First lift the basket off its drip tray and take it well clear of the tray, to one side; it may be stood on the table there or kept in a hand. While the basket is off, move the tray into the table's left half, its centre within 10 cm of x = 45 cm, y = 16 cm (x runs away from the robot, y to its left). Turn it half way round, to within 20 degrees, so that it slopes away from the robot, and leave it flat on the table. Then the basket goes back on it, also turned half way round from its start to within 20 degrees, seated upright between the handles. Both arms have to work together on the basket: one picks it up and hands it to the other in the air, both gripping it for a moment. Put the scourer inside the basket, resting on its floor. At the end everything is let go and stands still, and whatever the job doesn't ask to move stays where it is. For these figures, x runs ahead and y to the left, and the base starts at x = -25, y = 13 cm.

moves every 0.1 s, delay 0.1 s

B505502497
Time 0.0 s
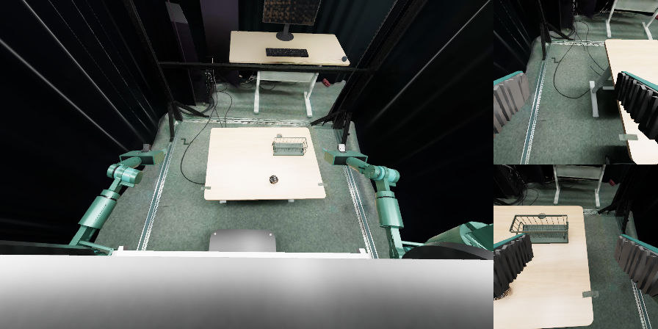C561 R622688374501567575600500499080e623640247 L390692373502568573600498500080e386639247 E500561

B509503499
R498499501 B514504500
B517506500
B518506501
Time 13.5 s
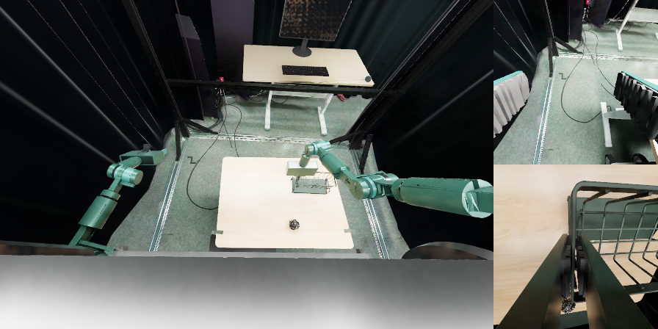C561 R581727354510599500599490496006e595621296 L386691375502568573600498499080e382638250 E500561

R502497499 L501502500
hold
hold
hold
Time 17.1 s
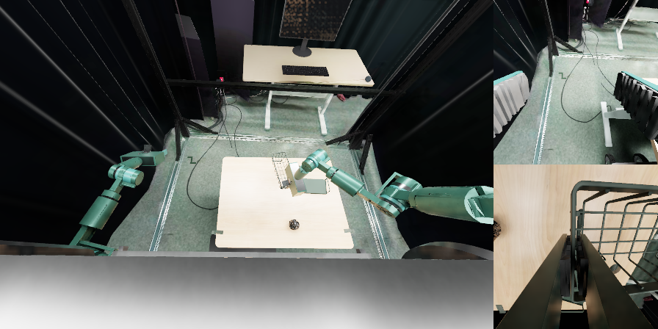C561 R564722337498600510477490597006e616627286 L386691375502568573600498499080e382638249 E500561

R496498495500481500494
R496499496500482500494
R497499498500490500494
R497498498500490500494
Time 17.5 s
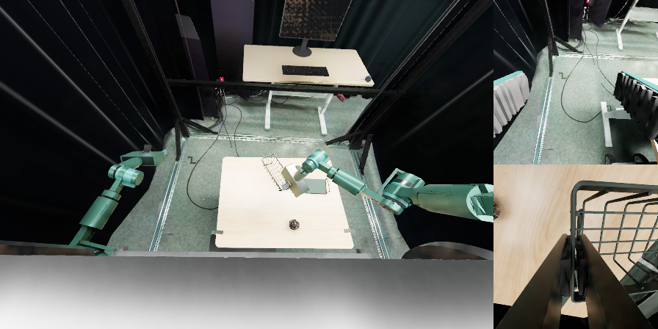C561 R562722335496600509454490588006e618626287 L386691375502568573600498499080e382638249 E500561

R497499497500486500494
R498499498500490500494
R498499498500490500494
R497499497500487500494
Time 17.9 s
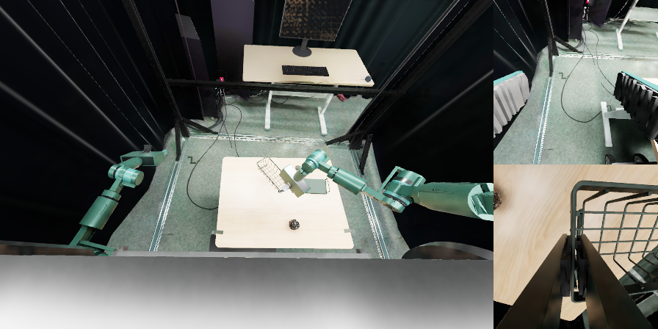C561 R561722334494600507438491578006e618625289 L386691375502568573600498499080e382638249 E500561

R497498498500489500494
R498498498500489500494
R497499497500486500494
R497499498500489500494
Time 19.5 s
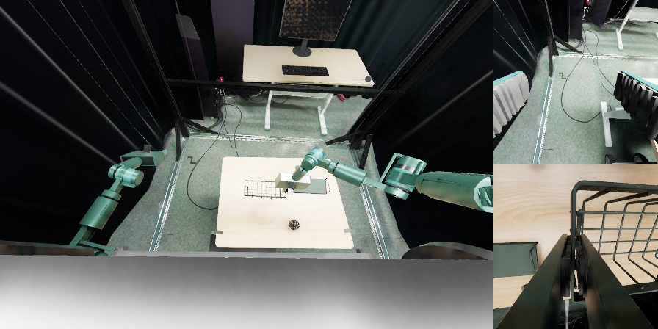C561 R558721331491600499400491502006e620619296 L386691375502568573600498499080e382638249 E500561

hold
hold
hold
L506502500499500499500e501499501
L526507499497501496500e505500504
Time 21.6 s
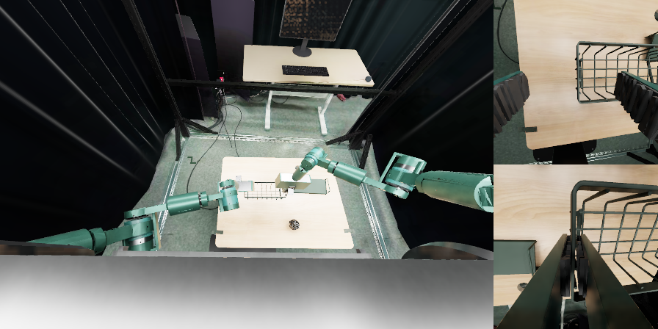C561 R558721331491600499400491501006e620619297 L500706328513594532599487497080e425626276 E500561

L504496498502499503500e507495503
Le502498501
hold
hold
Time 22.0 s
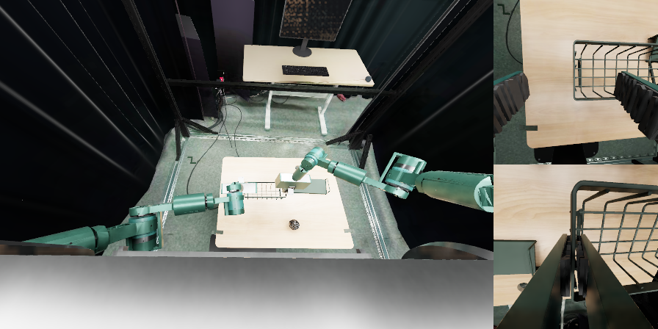C561 R558721331491600499400491501006e620619297 L501705328510594534599490498080e428625277 E500561

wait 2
L500504500500500500460
L500507501500500499460
L500508502500500499465
L500509502500500500477e499496509
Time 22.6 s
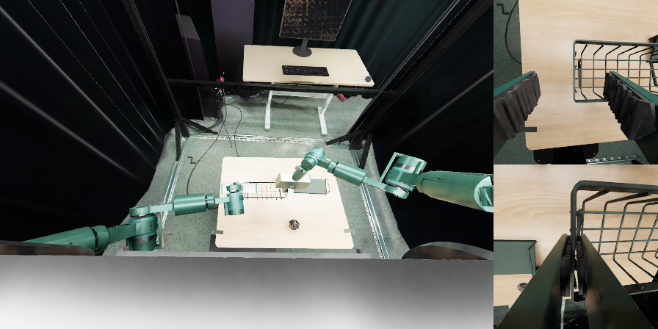C561 R558721331491600499400491501006e620619297 L501707328511593534599489498048e428624277 E500561

L501508501500500500488e500495510
L500508502500500500495
L500508502
L501508501
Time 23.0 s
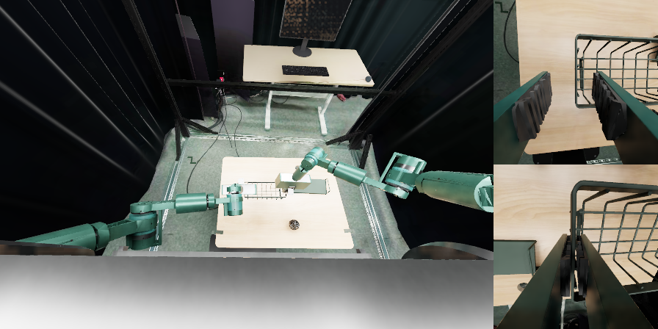C561 R558721331491600499400491501006e620619297 L500712329510594534599490498036e429623279 E500561

L501507501
L501506502e499496508
L501506502e500495510
L501505503
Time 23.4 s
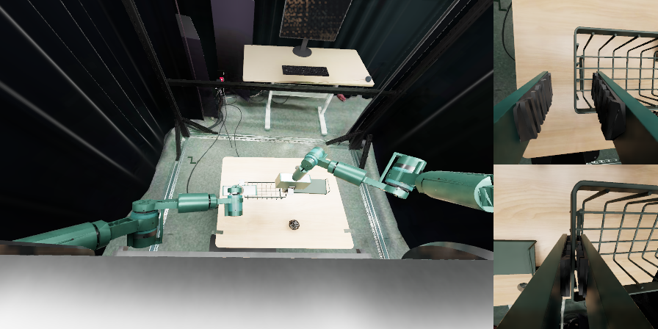C561 R558721331491600499400491501006e620619297 L502714329511593534599489498036e430622280 E500561

L500505503
L499505503
L502504501
L501503501
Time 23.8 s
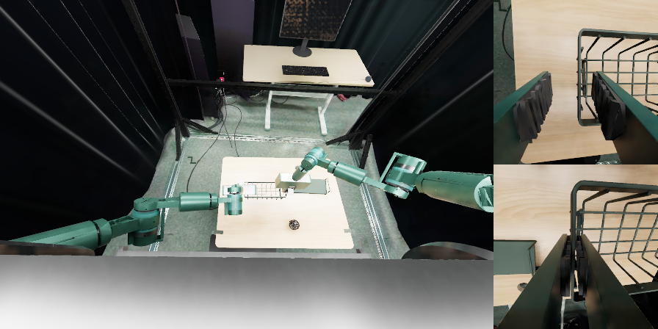C561 R558721331491600499400491501006e620619297 L501717330510594534599489499036e432621281 E500561

L501503501e499496507
L501503502e500496508
L500503502
L500503501
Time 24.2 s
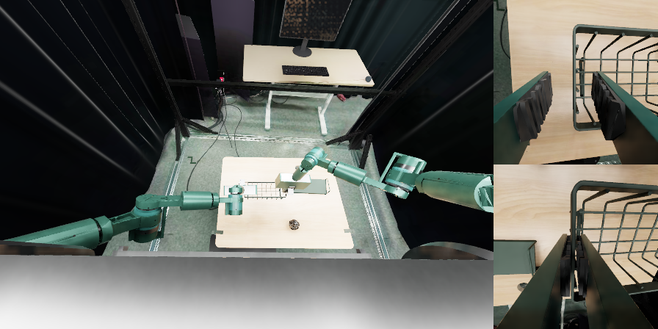C561 R558721331491600499400491501006e620619297 L501719331511593534599489498036e433619282 E500561

L501503501
L501503501
L501503501e501497504
L501503502e501496505
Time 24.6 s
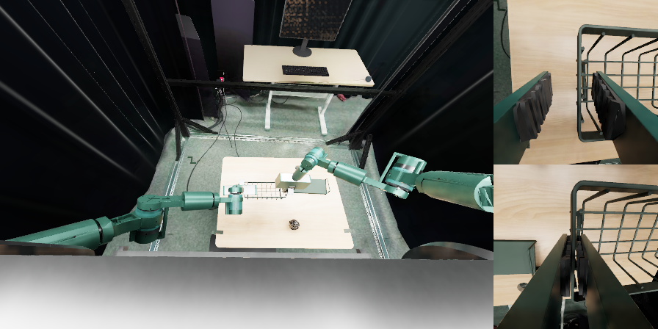C561 R558721331491600499400491501006e620619297 L502720331511594534599489498036e435619282 E500561

L500503503
L500502501
hold
hold
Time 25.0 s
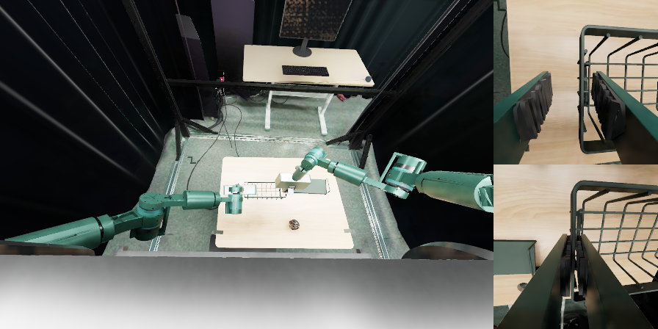C561 R558721331491600499400491501006e620619297 L501722332510593534599489499036e436618282 E500561

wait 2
L502499500
L504499499
L504498499
L502499500500501499464e498498504
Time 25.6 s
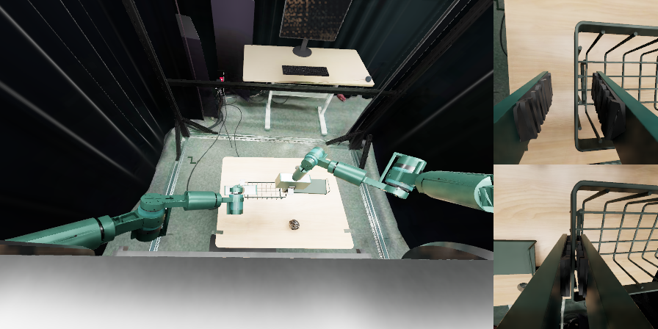C561 R558721331491600499400491501006e620619297 L503721332511594534599489498036e437617282 E500561

L500499500500501499464e497499505
L499499500500500500473
L499500501500499501485
L500500500500500500494
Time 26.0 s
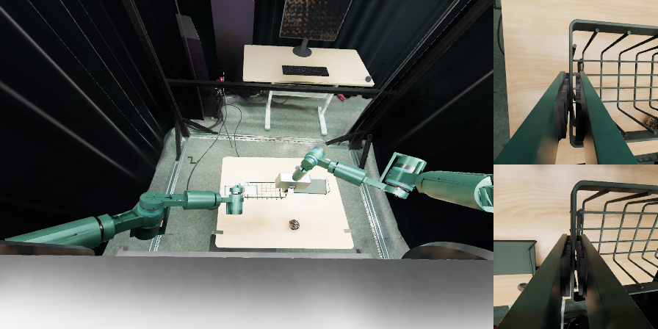C561 R558721331491600499400491502006e620619297 L503721332512593534599488498006e437617282 E500561

L501499499500500500494
L499499501500500500494
hold
hold
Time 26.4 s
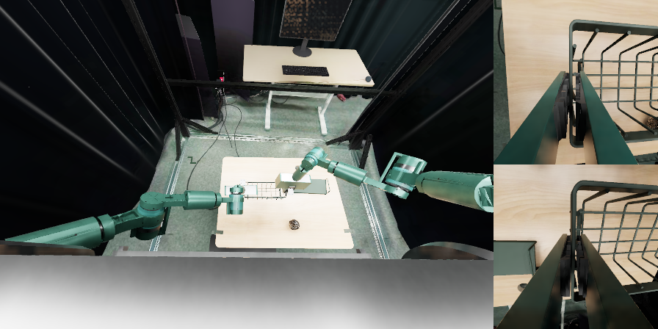C561 R558721330490600499400491502006e620619297 L503721331512594534599488498006e437617282 E500561

hold
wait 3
R500500500500500500528
R500500500500500500528
R500499500500500500521
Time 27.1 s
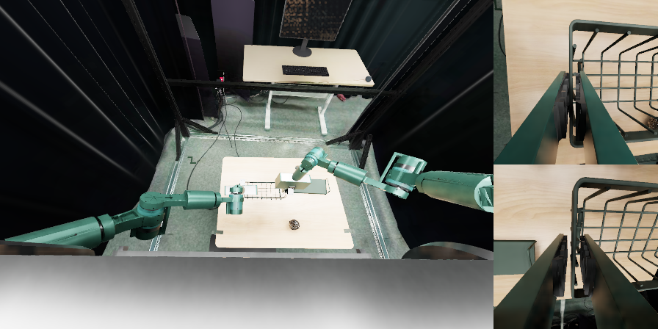C561 R557721331490600499400490501024e620619297 L503721331511594533599489498006e437617282 E500561

R500499500500500500509
hold
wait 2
R501487500
R502475500
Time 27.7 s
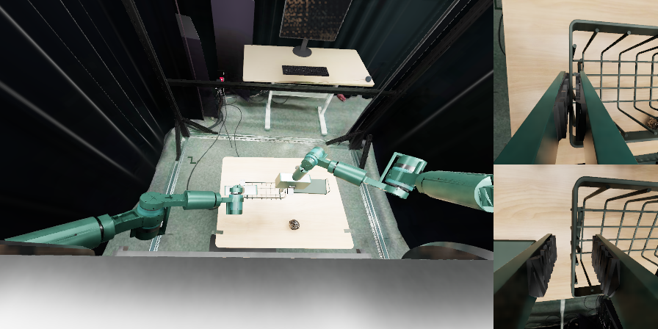C561 R557719330490599499401490501034e621618298 L503721331511594533599489498006e437617282 E500561

R505461501
R506451501
R504471501
R502493501
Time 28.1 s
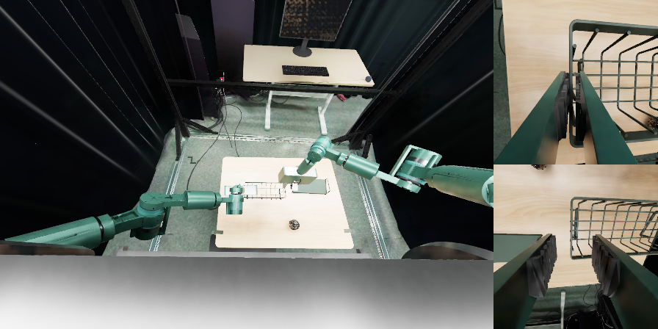C561 R558703332489599500401489501034e627615300 L503721331511594533599489498006e437617282 E500561

hold
hold
hold
L498501499e500500499
L491505497500501501494e493503501
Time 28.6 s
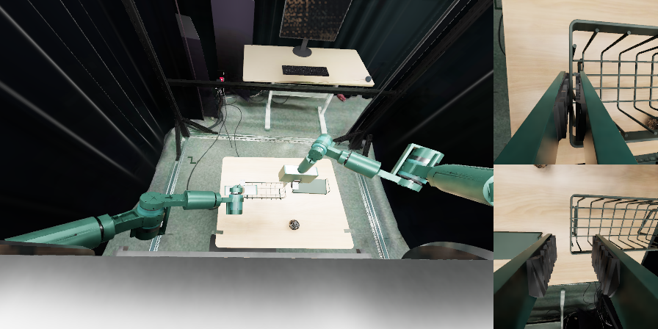C561 R558703332490599500401490501034e627614301 L503721331512594534599488498006e435618283 E500561

L481509494499501502494e482507505
L472512492e472511507
L464513490499501502494e463514507
L457513487499502503494e456514507
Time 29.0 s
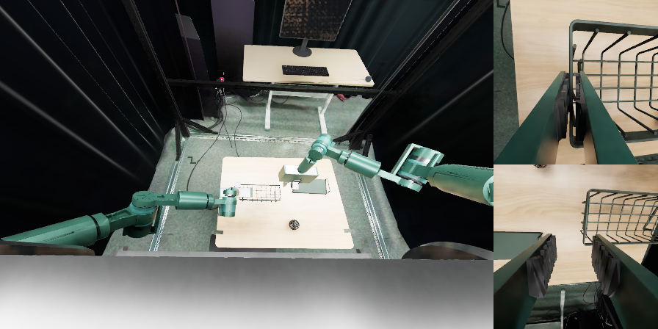C561 R558703332490599500401490501033e627614301 L492726328510594532599491496006e424622285 E500561

L451510486e449513506
L447506485e444511504
L447501482e442508501
L446496483e443505499
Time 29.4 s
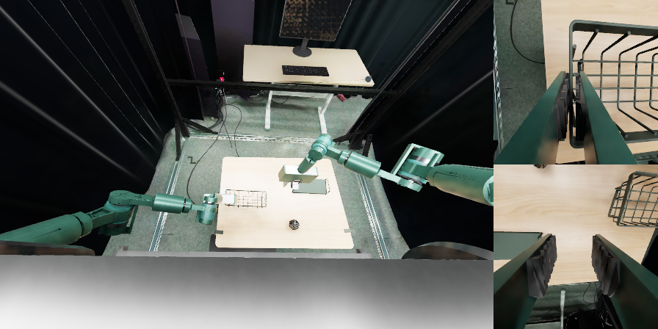C561 R558703332490599500401490501033e627614301 L471728321509594532600492495006e402627287 E500561

L449491483501499501494e445501497
L454488484501499500494e450498496
L459486487501499499494e454496496
L467486489e463495495
